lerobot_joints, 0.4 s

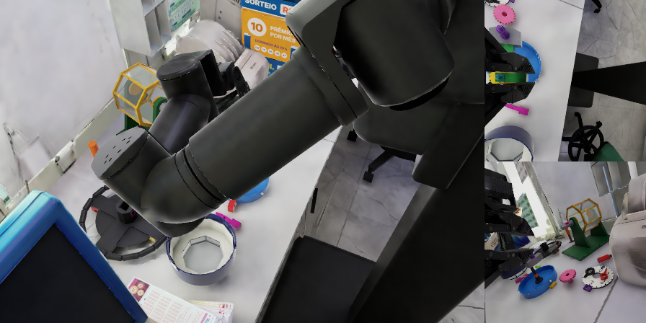R joints 42 -62 24 -120 -132 4 24, 227 -133 170, 64 70 -30, -47 5 -88, 24. L joints -53 37 -88 -108 -22 -11 -82, 207 47 121, -33 -5 -94, -14 99 0, 16. Camera -21 596 847, 27 -58 -77, -90 -43 0
{"right_j1.pos": 42.2, "right_j2.pos": -62.4, "right_j3.pos": 24.4, "right_j4.pos": -119.7, "right_j5.pos": -131.8, "right_j6.pos": 4.4, "right_j7.pos": 23.8, "right_grip.pos": 23, "left_j1.pos": -52.6, "left_j2.pos": 37.5, "left_j3.pos": -88.4, "left_j4.pos": -108.2, "left_j5.pos": -21.7, "left_j6.pos": -10.6, "left_j7.pos": -81.5, "left_grip.pos": 16}

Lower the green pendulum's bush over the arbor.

{"right_j1.pos": 42.2, "right_j2.pos": -62.4, "right_j3.pos": 24.4, "right_j4.pos": -119.7, "right_j5.pos": -131.8, "right_j6.pos": 4.4, "right_j7.pos": 23.8, "right_grip.pos": 23, "left_j1.pos": -52.0, "left_j2.pos": 36.8, "left_j3.pos": -88.9, "left_j4.pos": -105.6, "left_j5.pos": -22.6, "left_j6.pos": -11.9, "left_j7.pos": -80.1, "left_grip.pos": 0}
